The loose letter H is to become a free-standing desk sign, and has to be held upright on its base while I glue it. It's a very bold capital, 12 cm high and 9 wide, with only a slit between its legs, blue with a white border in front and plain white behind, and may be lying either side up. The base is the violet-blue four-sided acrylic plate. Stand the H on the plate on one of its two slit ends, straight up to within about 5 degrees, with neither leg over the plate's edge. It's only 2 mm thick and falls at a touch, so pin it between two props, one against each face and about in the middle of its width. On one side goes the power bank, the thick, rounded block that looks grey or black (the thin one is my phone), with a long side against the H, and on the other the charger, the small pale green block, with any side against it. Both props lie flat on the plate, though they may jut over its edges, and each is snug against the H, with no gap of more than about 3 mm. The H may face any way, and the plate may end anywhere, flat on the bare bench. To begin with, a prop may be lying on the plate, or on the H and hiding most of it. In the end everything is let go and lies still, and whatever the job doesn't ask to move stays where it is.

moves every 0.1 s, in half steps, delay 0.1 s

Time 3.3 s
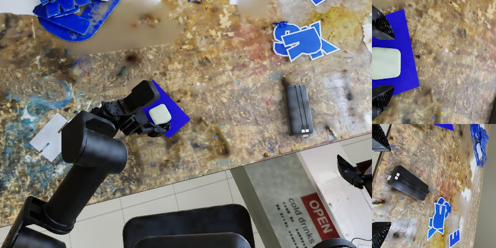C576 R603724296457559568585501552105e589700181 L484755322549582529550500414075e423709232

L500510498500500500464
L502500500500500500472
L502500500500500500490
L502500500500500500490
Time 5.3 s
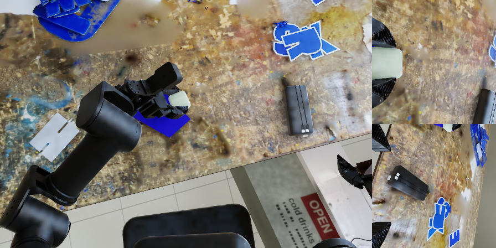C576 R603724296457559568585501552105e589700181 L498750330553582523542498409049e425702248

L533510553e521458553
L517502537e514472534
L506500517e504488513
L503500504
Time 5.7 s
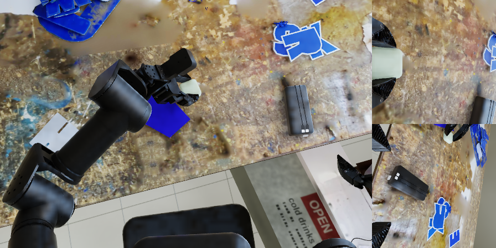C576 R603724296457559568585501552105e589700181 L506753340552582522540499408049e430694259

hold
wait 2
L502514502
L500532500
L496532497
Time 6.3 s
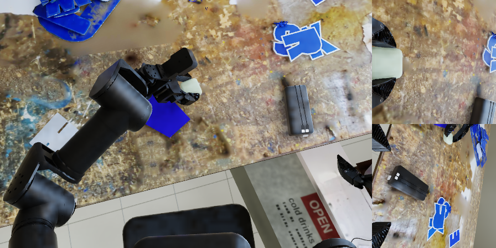C576 R603724296457559568585501552105e589700181 L506754341553582522540500408049e430694259

L496522497
L500508500502500500516
L500504500502500500516
L500500498500500500513
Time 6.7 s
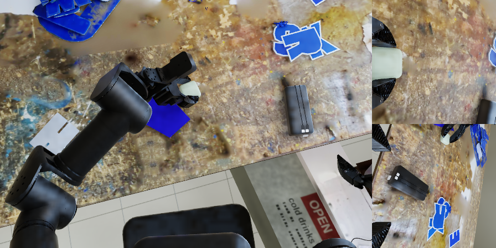C576 R603724296457559568585501552105e589700181 L506758341553582522540500408055e430695258

L498502500500500500505
hold
hold
hold
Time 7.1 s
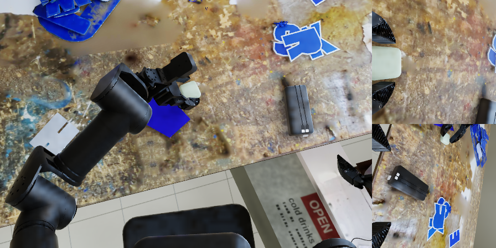C576 R603724296457559568585501552105e589700181 L506758341553582522539500408063e430695258

L498468500500500500535
L498436500500500500535
L503410506502500498527
L503410504502500498511
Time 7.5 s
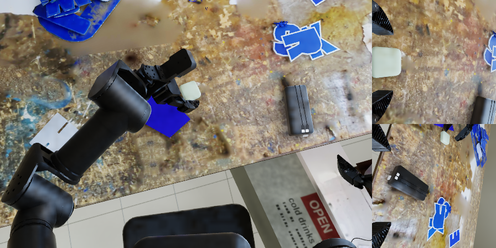C576 R603724296457559568585501552105e589700181 L506751340552582522540499408092e429693259

L503446504e488474517
L503478504e492484511
hold
hold
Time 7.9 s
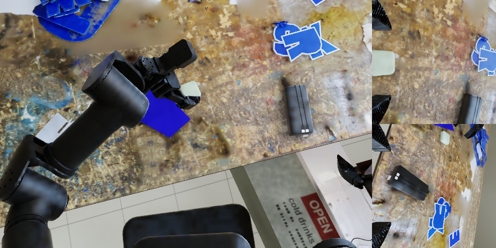C576 R603724296457559568585501552105e589700181 L506742341553582523540500408099e427689262

hold
R499502506500502500500e500502502
R495510522500508502500e497508510
R489520541499514506500e495518522
R478528558499518508500e492524531
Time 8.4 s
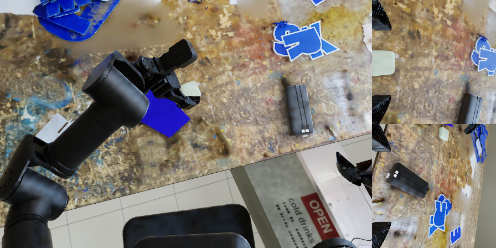C576 R603725299460559570588502548105e588701182 L506742341553582523540500408099e427689262

R471536569499524508500e489530539
R462542572495526505500e486532547
R453548568491524505500e485534552
R447548564490522503500e484534558
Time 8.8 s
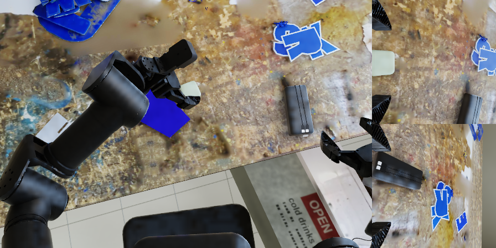C576 R598734312472560575595507530105e586707190 L506742341553582523540500408099e427689262

R445546553488520498500e482530558
R444542543487518494500e482526556
R445536531485514492500e483524554
R449526521487510492500e485518550
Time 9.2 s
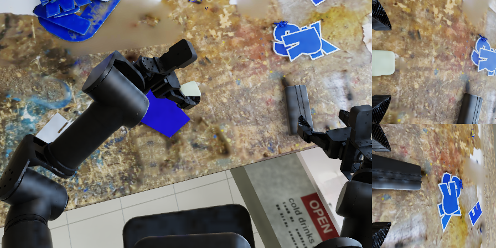C576 R590745321486568572599506514105e583712200 L506742341553582523540500408099e427689262

R459516517489506490500e487514541
R468510510493504491500e490510531
R481504508497502494500e494506517
R490502501e497502508
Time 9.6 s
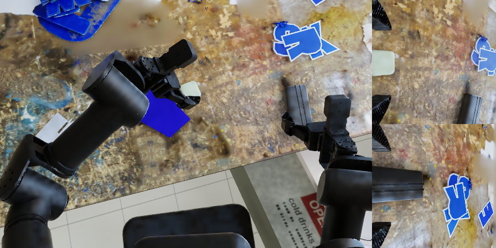C576 R583748323494574567600500508105e581715208 L506742341553582523540500408099e427689262

hold
hold
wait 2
R497510506500500500482
R498520512500502500482
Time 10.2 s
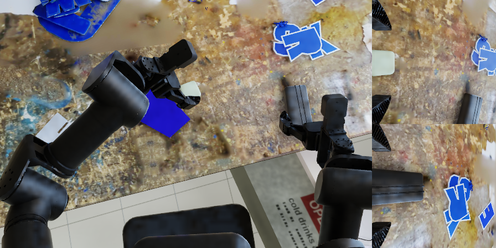C576 R583749323494574567600500508104e580715208 L506742341553582523540500408099e427689262

R500528514500502500485
R501522510500502500493
R501524506
R501526506e515494494
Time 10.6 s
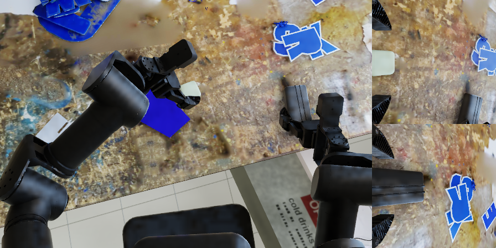C576 R582753325495574567600500507088e579716209 L506742341553582523540500408099e427689262

R501532504e521494493
R508530501
R504520501498500500464
R500508498498500500464
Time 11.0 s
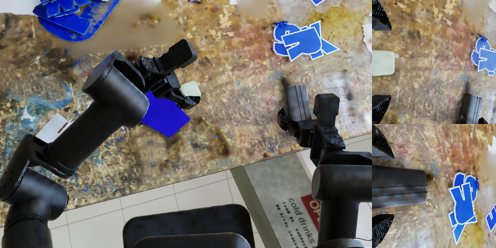C576 R582758327495574567600500507085e581715207 L506742341553582523540500408099e427689262

R502502500500500500470
R500500500500500500487
R502500500500500500491
R502500500500500500491
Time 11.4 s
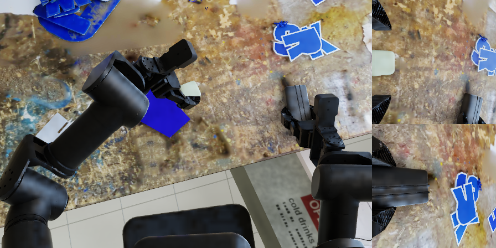C576 R582759327495575566600500507061e581715208 L506742341553582523540500408099e427689262

R500500500500500500491
R500450500
R500402500
R504410517508500499490
R503452521508500499490
R499492504
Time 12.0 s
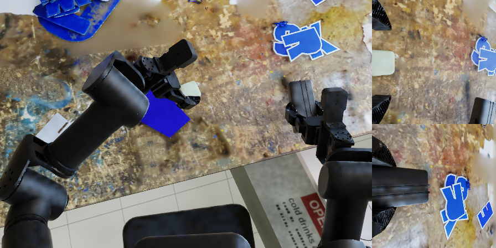C576 R583747326495575566600500507062e582716213 L506742341553582523540500408099e427689262

R499492506
R499492506
R499492506
R499494504
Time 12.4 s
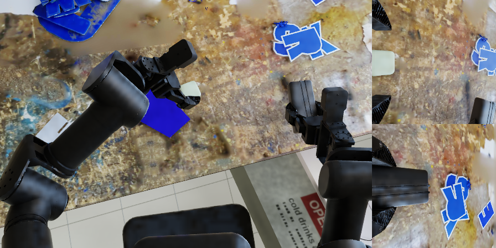C576 R583747326495575566600501507062e582716214 L506742341553582523540500408099e427689262

R500494502
hold
hold
hold
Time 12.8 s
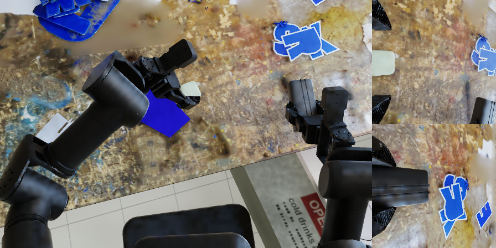C576 R582746327495575566600500507062e582716214 L506742341553582523540500408099e426689262

hold
L476512497497498506500e488494500
L412540492492490517500e460480499
L325570483484480532500e422460492
L246582464476470543500e395440482
L197574440472462547500e383428468
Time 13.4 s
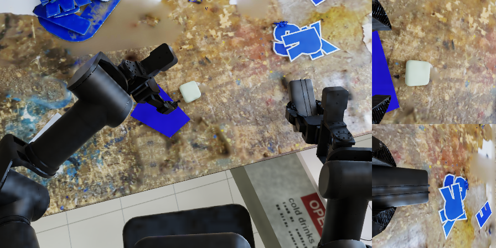C576 R582746327495575566600500507061e582716214 L482752337538591519549498413099e417684260

L183554412470458546500e387424455
L210530393470458540500e402428449
L274510395474464531500e428442452
L360500427483476518500e458464468
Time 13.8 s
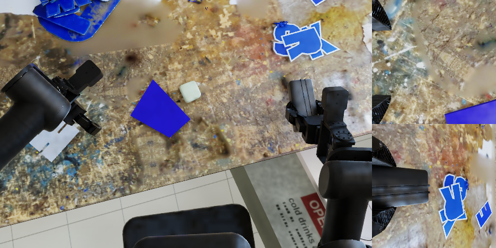C576 R582746327495575566600500507061e582716214 L424762319506600505572499431099e396670252

L445500471493490507500e483484488
L491500495
hold
hold
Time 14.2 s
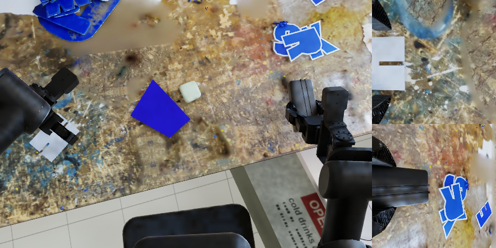C576 R582746326495575566600500507061e582716214 L412762312500600500577500436099e392666249

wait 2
R489502507502498500490e500500500
R455506518502492502490e496502512
R409510534501484506490e490506529
R360508548503476508490e484508546
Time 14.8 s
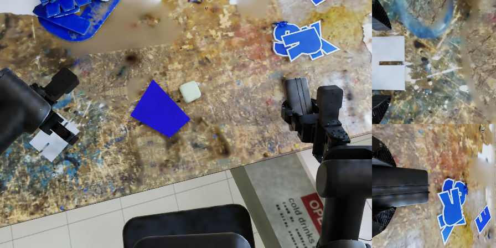C576 R577747328492574566599501510061e582716215 L412762312500600500577500436099e392666249

R323504553505470511490e480508558
R295502543505466511490e477506566
R278500531503464508490e474502571
R272498512503462504490e472500577
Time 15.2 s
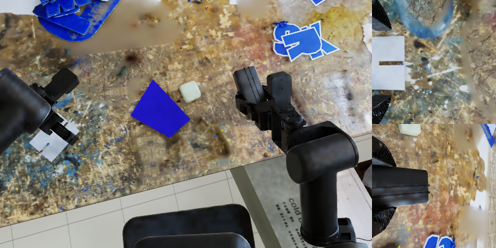C576 R541749337474572564595507530061e578717226 L412762312500600500577500436099e392666249

R279496493504460503490e472496575
R296502473502462498490e472492573
R320508460501466494490e473488569
R349512454501470492490e475486563
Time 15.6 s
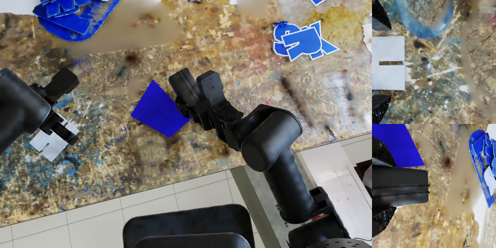C576 R500749334458571556584507554061e573716239 L412762312500600500577500436099e392666249

R381516454501474490490e479486554
R415520458502480488490e484486544
R442516468501486490490e488488533
R466510481503492494490e493494519
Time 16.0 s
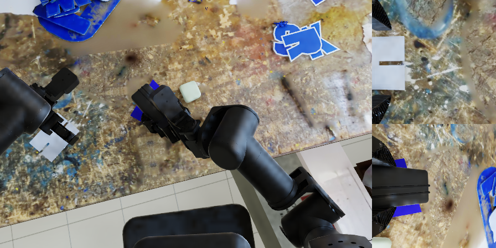C576 R478753325454574549574502567061e569714249 L412762312500600500577500436099e392666249

R486502496e497496508
R496500501
R497498504
hold
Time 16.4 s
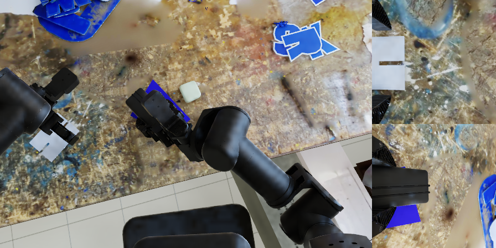C576 R475754323454574549573500569061e569713251 L412762312500600500577500436099e392666249

hold
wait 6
R500510502
R499520506
R502520502
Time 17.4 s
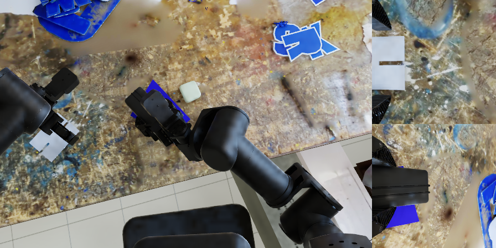C576 R475754324454574549573500568062e569713251 L412762312500600500577500436099e392666249

R504516501e518490517
R502512500e520490519
R504510503500498498517
R502504500500498498517
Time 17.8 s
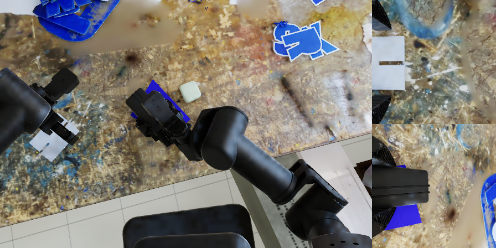C576 R475757324454574549573500568062e571712253 L412762312500600500577500436099e392666249

R504506497498500498514
R505512493496500497506
R505512493
R507512493
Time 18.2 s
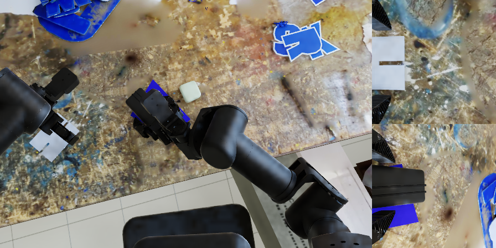C576 R474756325454574550573500568077e571711254 L412762312500600500577500436099e392666249

R505508495
R503506496
R502464498500500500527
R500422500500500500527
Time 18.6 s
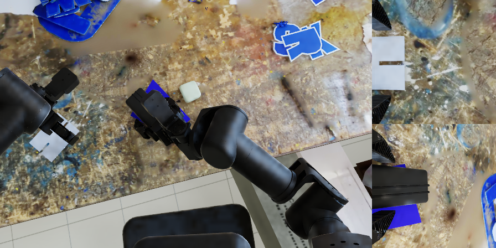C576 R475757324454574549573500568077e571711254 L412762312500600500577500436099e392666249

R495432507502500502522
R497470510504500503509e502494514
Re511494510
hold
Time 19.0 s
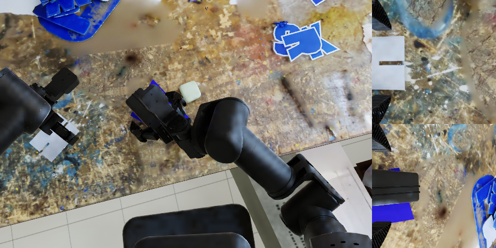C576 R475748324454574548573500569105e569711256 L412762312500600500577500436099e392666249

hold
hold
R509496507498488498500
R519496513499478496500
R528494520501478494500
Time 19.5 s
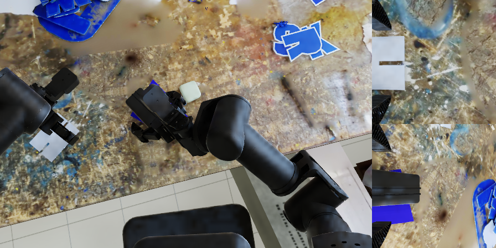C576 R475748323452575546570501572105e571710257 L412762312500600500577500436099e392666249

R526498518501476494500e559448556
R526498518501474494500e561438559
R530498520503478494500
R526498518503476494500
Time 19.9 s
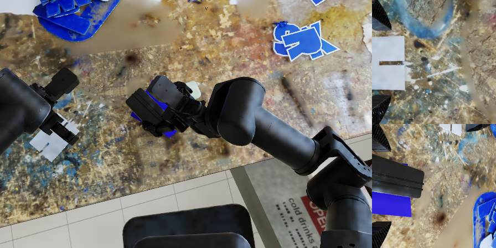C576 R480747327446577535554499584105e582699269 L412762312500600500577500436099e392666249

R526500516501472494500
R526498518501478494500
R526500518501478494500
R526502516501474494500
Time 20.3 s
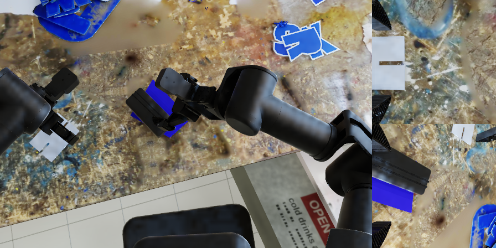C576 R485747329443578525539498592105e589689276 L412762312500600500577500436099e392666249

R528502518501476494500
R526502516501476494500
R526502516501474494500
R526504516501478494500
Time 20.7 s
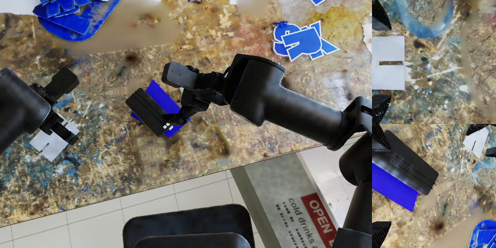C576 R489747332442580514521497598105e593681280 L412762312500600500577500436099e392666249

R528504516501478494500
R528506514499474494500
R528506518499478494500
R524506515501480494500
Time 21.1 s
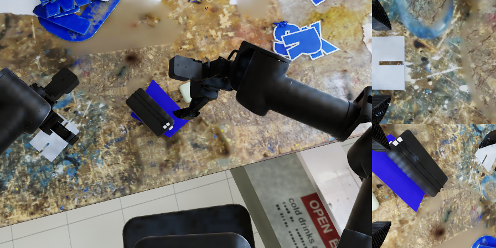C576 R494748334443582504503498600105e594675283 L412762312500600500577500436099e392666249

R522506513501480496500
R520506513501480496500
R519506513501484496500
R513506508499486496500
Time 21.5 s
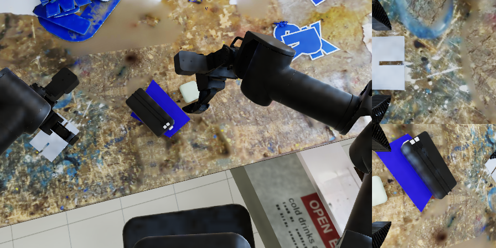C576 R498748336446584496489497599105e593672285 L412762312500600500577500436099e392666249

R513506506498486498500
R513504508500488498500
R513506508500488498500
R509504505500488498500
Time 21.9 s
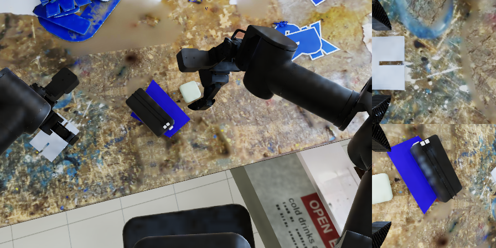C576 R500749338448585491480498598105e592671286 L412762312500600500577500436099e392666249

R509504505500490498500
R508502503500494498500
R506502503498494498500
R506502503498492498500
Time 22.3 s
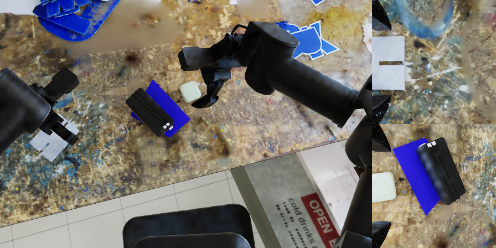C576 R502750339450585487473499596105e590671287 L412762312500600500577500436099e392666249

R507504505500492498500
R508504503500494498500
R506504503500494498500
R506502503500492500500
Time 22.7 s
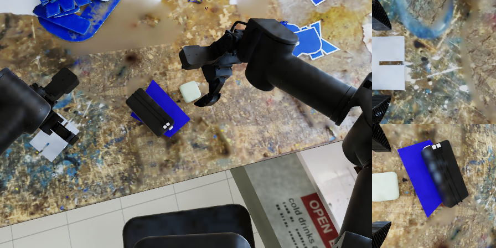C576 R503751339451586484468499595105e589670288 L412762312500600500577500436099e392666249

R508502503500492500500
R509504505500494498500
R506504503500492498500
R506504503500492498500
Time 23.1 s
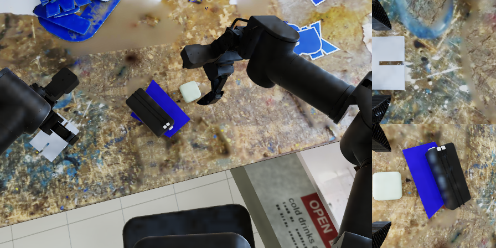C576 R505751340453586482464499593105e588670288 L412762312500600500577500436099e392666249

R506502503500494498500
R504502503
hold
hold
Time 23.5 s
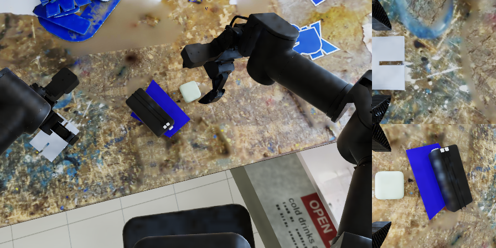C576 R505751341454587481461500592105e586670289 L412762312500600500577500436099e392666249

hold
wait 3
R496510497500500500468
R495522495500500500468
R495522493498500500472
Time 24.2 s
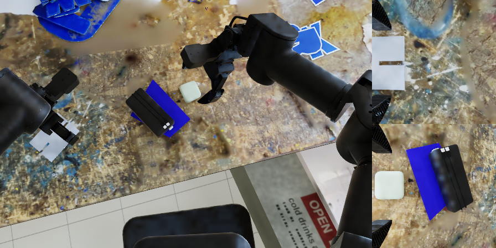C576 R505752341454587481460500592101e586670289 L412762312500600500577500436099e392666249

R497524496498500500486
R496526497
R499530496
R500518498500500500464
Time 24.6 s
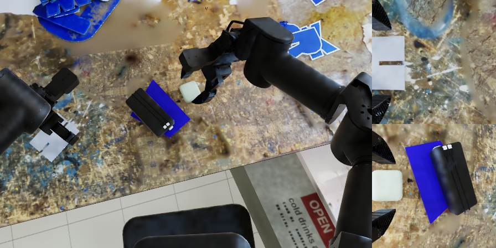C576 R504757340454587480460500592073e584672289 L412762312500600500577500436099e392666249

R500506500500500500464
R500502500500500500471
R500502500500500500488
R500502500500500500489
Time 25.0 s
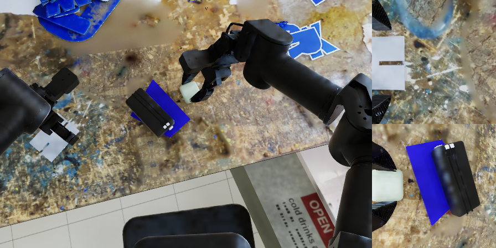C576 R504758340454587480460500592048e584673289 L412762312500600500577500436099e392666249

R500502500500500500489
R500502500500500500489
R500452500
R500402498
R495416505
R495464507
hold
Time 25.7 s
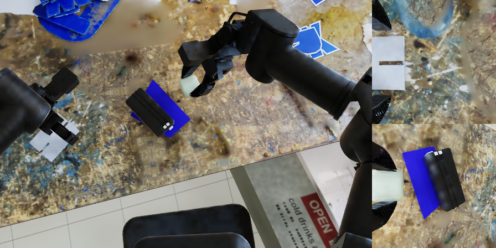C576 R504746340454587480460500592048e587668289 L412762312500600500577500436099e392666249

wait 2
L500502500
L500506500
L500510500
L500510498500498500500
L498510498
L500510498
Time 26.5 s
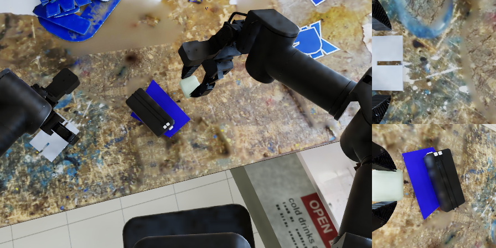C576 R504746339454587480460500592048e587668289 L412763312500600500577500437099e392667249

L500510500e499488506
L500510500e499486508
L494508501
L496510499
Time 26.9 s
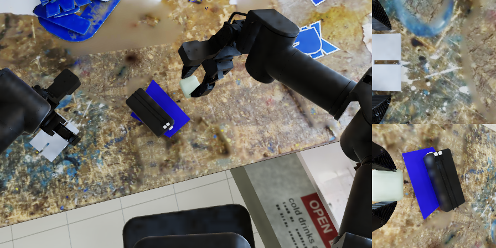C576 R504746340454587480460500592048e587668289 L412765312501600500578499437099e392666250

L498510498
L498512498
L498512498
L499516496e501494504
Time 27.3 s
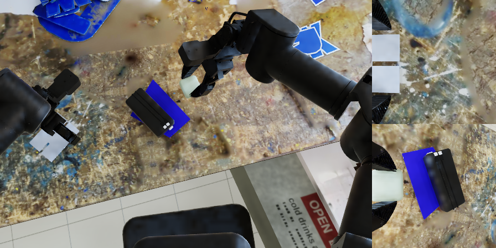C576 R504746340454587480460500592048e587668289 L412766313501600500578500437100e392666250

L500500500
L500500500500500500500
hold
hold
